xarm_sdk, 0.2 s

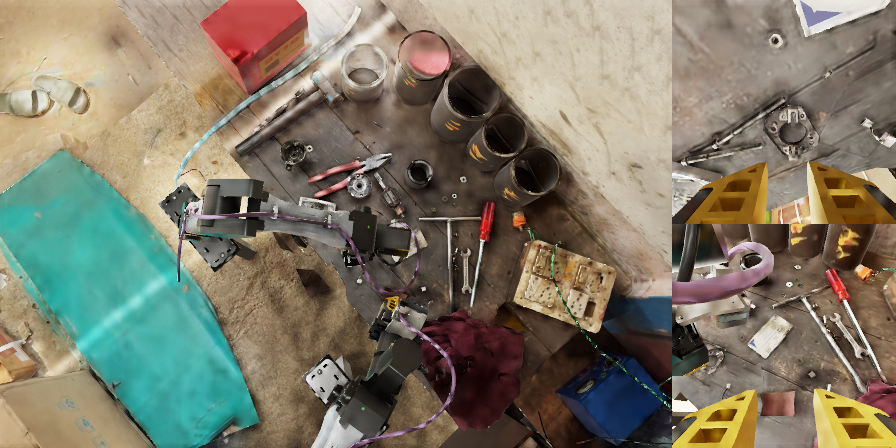R 228 -173 163, 73 36 -58, 44 -90 -1, 31. L 243 -9 44, 0 1 -100, -51 -86 0, 21. Camera 133 -74 1301, 8 10 -99, 76 -65 0
right.set_servo_cartesian([227.7, -173.4, 163.1, -179.4, -54.3, 25.8])
right.set_gripper_position(286)
left.set_servo_cartesian([243.0, -9.3, 43.7, -179.7, 0.2, -31.0])
left.set_gripper_position(191)

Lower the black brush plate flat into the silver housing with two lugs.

right.set_servo_cartesian([227.7, -173.4, 163.1, -179.5, -54.3, 25.9])
right.set_gripper_position(275)
left.set_servo_cartesian([241.3, -10.6, 40.2, -179.7, 0.1, -31.1])
left.set_gripper_position(186)
